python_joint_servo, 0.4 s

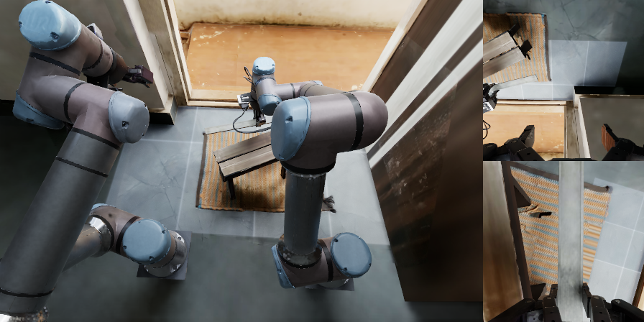R joints 102 -60 100 -130 -89 86, 573 -20 216, 0 0 -100, 96 28 1, 34. L joints 73 -126 111 -103 -82 -15, 377 343 616, 48 0 -88, -2 100 -1, 87. Camera -133 19 1153, 47 2 -88, 6 -100 1
right.servo_j([1.775, -1.047, 1.743, -2.272, -1.562, 1.507])
right.gripper.move(0.034)
left.servo_j([1.276, -2.193, 1.943, -1.796, -1.435, -0.266])
left.gripper.move(0.087)

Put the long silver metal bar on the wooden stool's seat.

right.servo_j([1.906, -1.299, 2.005, -2.280, -1.561, 1.359])
right.gripper.move(0.000)
